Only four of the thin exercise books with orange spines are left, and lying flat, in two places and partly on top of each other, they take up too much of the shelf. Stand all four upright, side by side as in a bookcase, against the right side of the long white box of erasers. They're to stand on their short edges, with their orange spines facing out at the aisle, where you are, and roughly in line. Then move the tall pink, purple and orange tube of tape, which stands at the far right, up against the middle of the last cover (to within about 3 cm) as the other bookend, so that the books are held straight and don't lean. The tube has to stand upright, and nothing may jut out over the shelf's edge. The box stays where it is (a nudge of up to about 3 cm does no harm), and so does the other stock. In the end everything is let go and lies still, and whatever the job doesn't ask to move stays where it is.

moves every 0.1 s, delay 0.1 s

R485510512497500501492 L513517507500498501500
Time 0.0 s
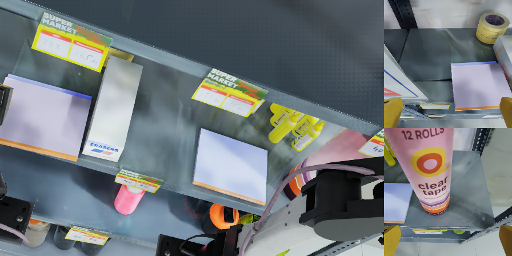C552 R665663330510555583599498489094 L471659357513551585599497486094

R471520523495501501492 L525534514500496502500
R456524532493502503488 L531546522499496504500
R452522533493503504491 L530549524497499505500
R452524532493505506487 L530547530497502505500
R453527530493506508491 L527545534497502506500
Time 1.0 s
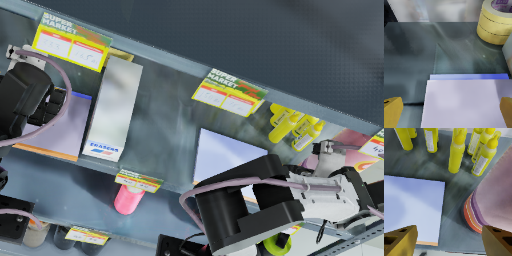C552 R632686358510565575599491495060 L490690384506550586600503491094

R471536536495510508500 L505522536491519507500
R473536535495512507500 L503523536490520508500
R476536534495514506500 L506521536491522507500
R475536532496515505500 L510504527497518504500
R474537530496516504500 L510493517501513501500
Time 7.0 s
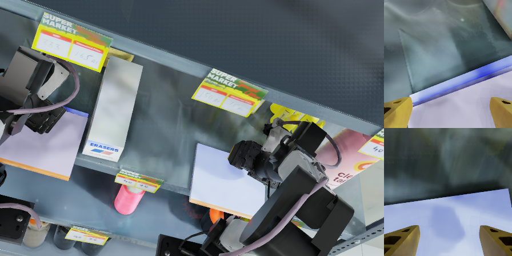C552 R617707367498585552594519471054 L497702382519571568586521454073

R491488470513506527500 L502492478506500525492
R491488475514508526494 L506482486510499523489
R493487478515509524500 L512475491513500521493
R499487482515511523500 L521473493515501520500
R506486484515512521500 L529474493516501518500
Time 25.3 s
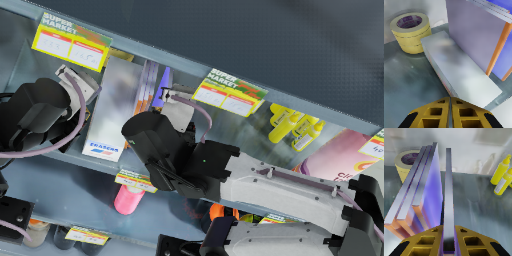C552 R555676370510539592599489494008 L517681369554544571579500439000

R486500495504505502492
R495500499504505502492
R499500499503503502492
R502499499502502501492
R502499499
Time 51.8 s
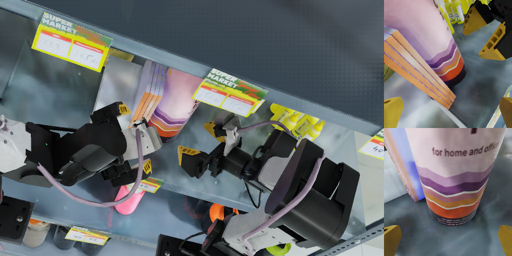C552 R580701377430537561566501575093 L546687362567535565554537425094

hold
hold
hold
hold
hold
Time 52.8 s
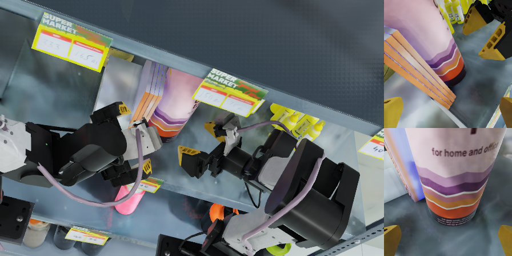C552 R580701377430537561566501575093 L546687362567535565554537425094

done
